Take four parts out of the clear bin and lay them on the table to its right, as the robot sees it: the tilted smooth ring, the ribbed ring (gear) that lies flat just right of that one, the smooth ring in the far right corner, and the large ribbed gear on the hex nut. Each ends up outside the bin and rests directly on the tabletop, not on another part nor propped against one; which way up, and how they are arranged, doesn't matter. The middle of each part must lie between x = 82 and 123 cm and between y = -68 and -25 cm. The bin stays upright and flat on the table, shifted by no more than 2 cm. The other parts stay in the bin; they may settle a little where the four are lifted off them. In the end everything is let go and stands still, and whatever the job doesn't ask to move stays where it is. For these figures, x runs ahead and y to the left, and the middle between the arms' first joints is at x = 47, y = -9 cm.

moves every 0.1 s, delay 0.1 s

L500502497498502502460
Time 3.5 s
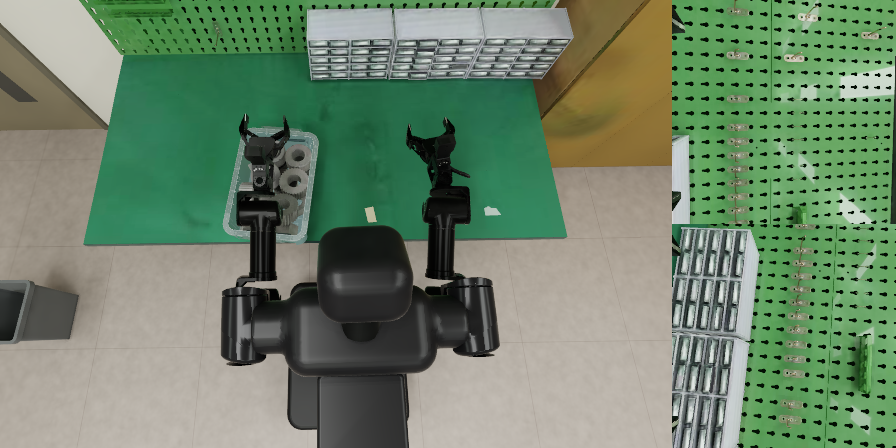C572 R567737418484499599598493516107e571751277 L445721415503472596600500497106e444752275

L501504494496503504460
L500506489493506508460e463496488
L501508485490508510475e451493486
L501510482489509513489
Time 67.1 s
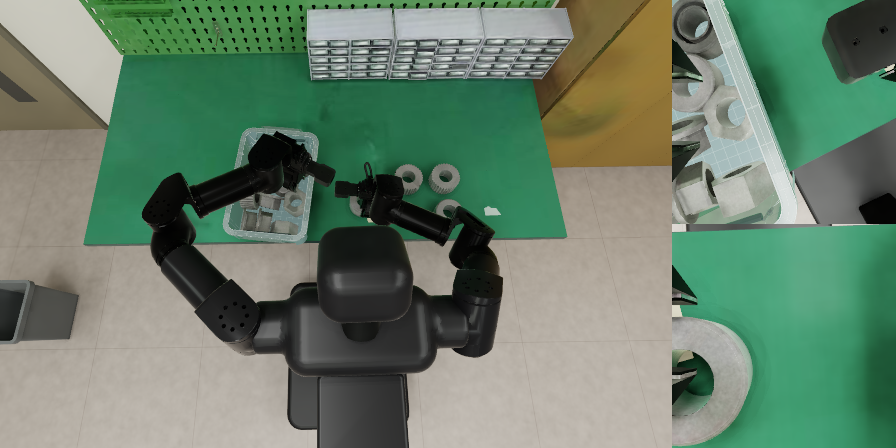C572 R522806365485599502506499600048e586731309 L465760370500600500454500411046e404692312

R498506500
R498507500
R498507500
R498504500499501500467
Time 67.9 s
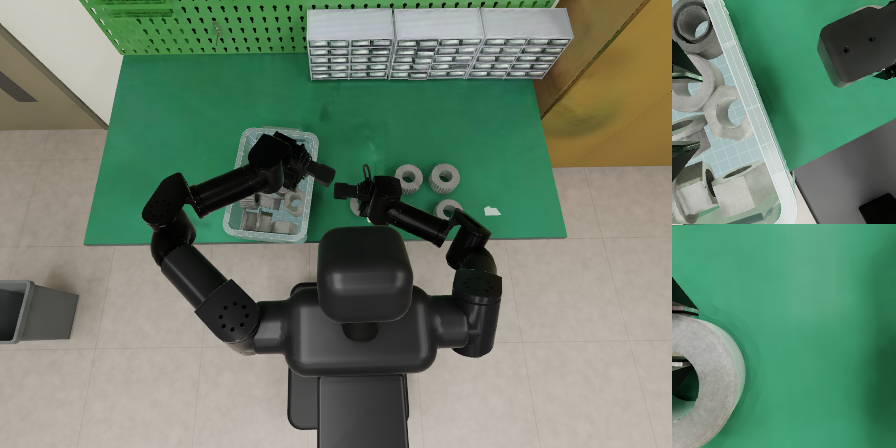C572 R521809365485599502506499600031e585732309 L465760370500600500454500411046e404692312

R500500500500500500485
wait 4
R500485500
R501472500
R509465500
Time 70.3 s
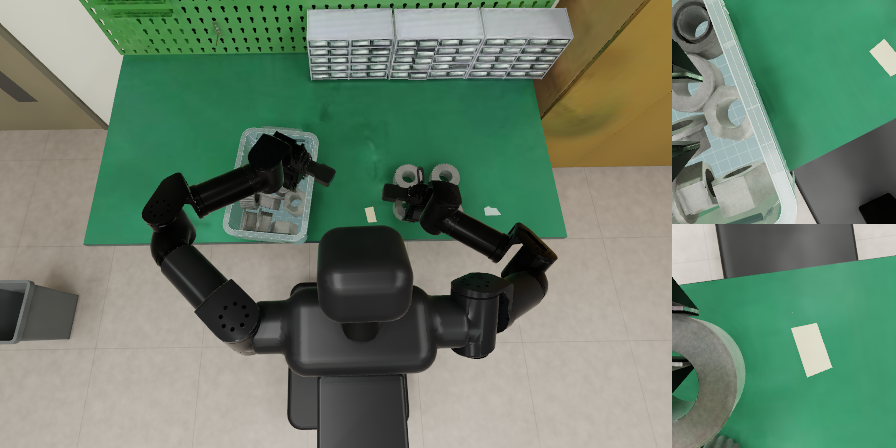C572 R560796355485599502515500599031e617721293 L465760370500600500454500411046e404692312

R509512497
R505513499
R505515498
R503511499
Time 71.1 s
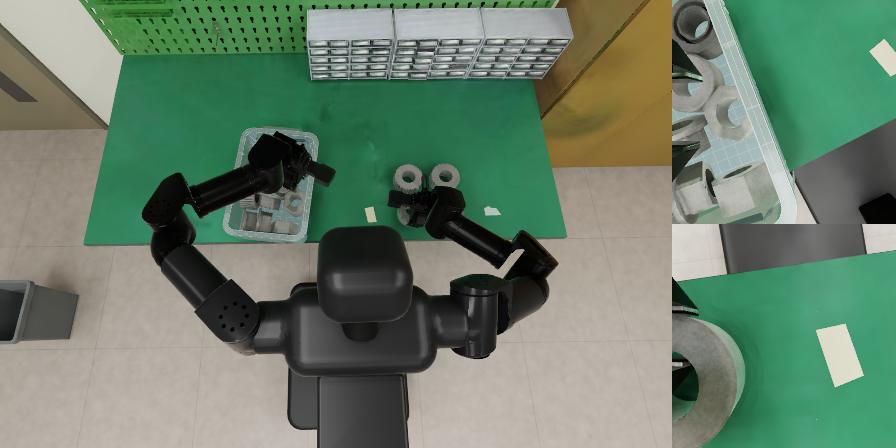C572 R564805354485599502515500599031e617723289 L465760370500600500454500411046e404692312

R500508500
R500507500
R499503500
R499501500
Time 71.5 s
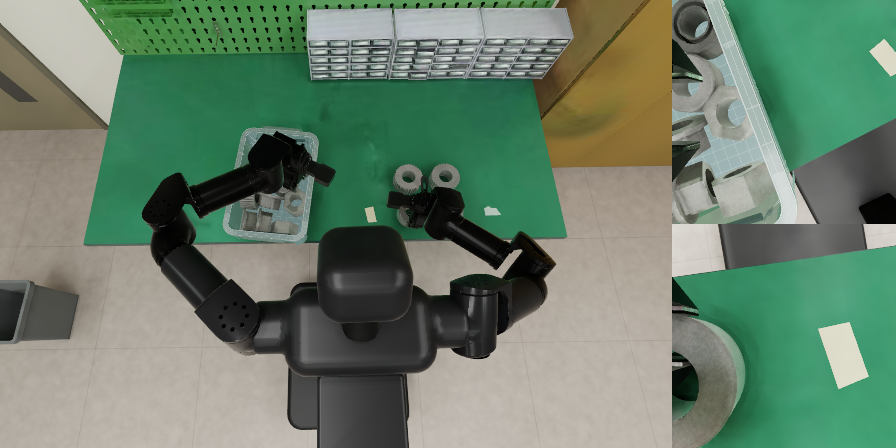C572 R564808354485599502515500599031e617724289 L465760370500600500454500411046e404692312

hold
hold
hold
R500500500500500500515
R500500500500500500515
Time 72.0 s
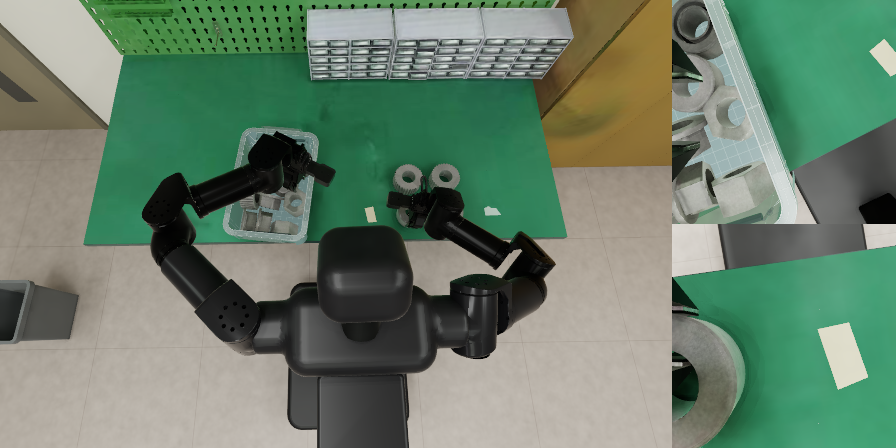C572 R564808354485599502515500599032e617724289 L465760370500600500454500411046e404692312

R500500500500500500513
hold
hold
hold
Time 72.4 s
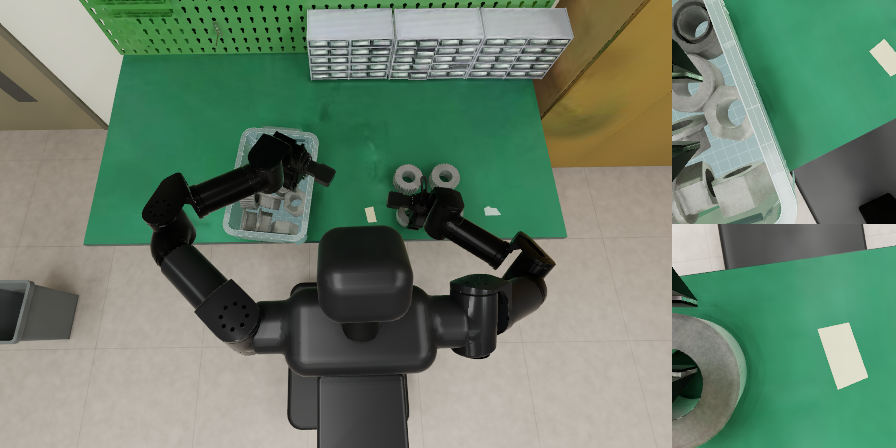C572 R564808354485599502515500599045e617723289 L465760370500600500454500411046e404692312

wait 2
R502488499
R504475499
R507458501
R509447502
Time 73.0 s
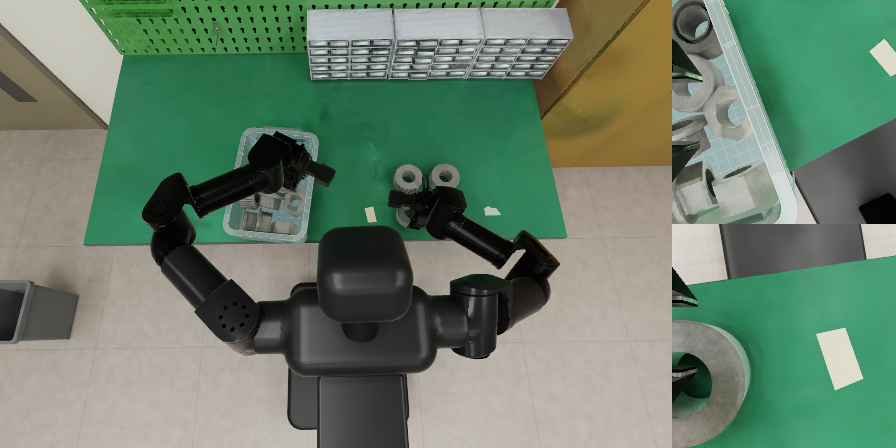C572 R565800353485599501515502599045e620720289 L465760370500600500454500411046e404692312

R509442502
R510442502
R508450502
R508457502
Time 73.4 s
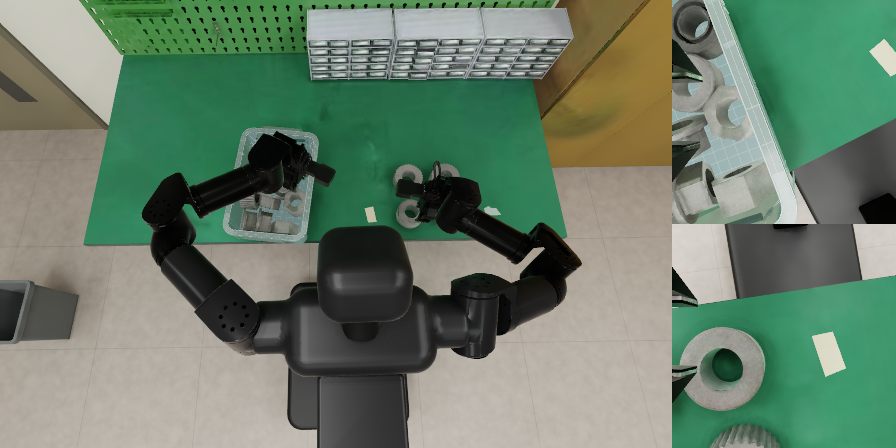C572 R568781353485599501515501599045e625712290 L465760370500600500454500411046e404692312

R504475501
R502490502
hold
hold
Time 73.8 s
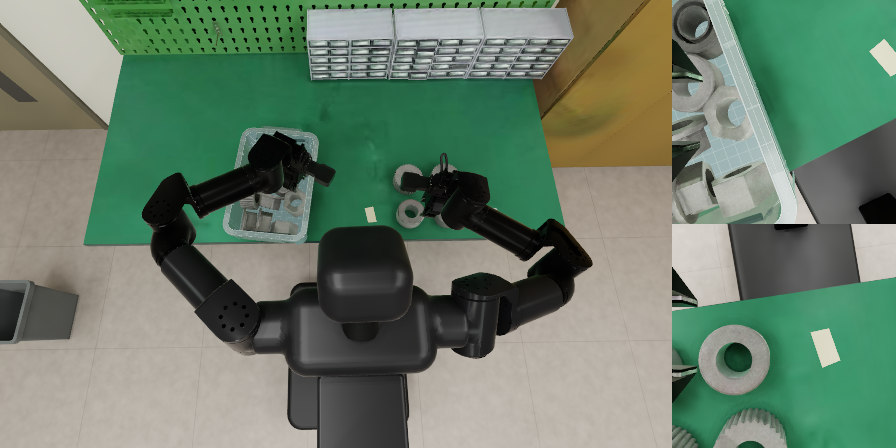C572 R569772354485599502515500599045e627708290 L465760370500600500454500411046e404692312

hold
hold
hold
hold
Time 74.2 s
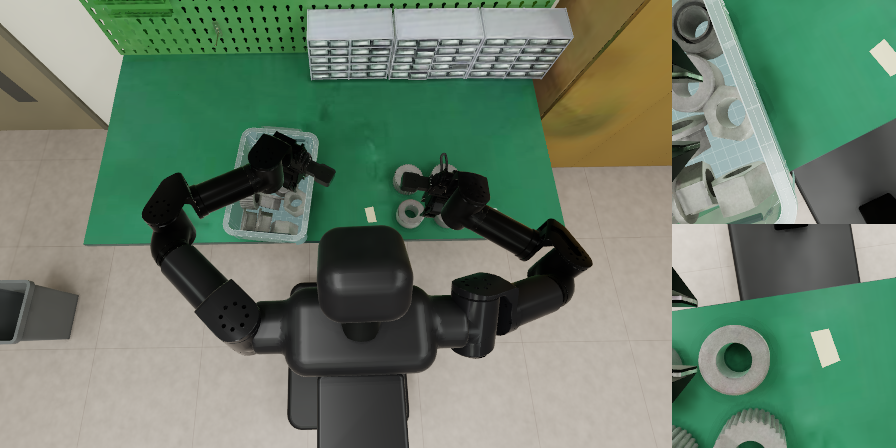C572 R569772353485599502515500599045e627708290 L465760370500600500454500411046e404692312

hold
hold
hold
hold
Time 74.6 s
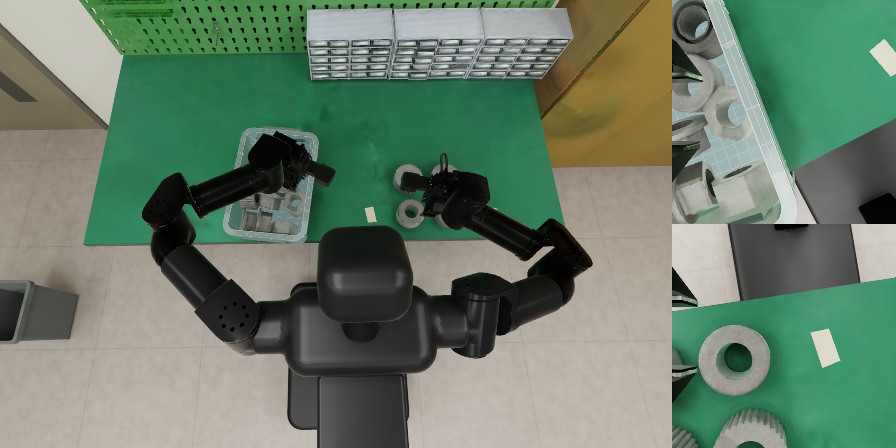C572 R569772353485599502515500599045e627708290 L465760370500600500454500411046e404692312

hold
hold
hold
hold
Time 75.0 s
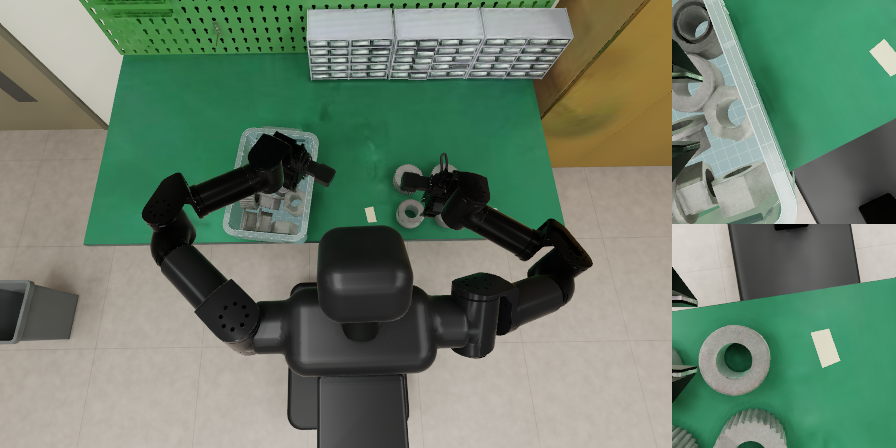C572 R569772353485599502515500599045e627708290 L465760370500600500454500411046e404692312

done
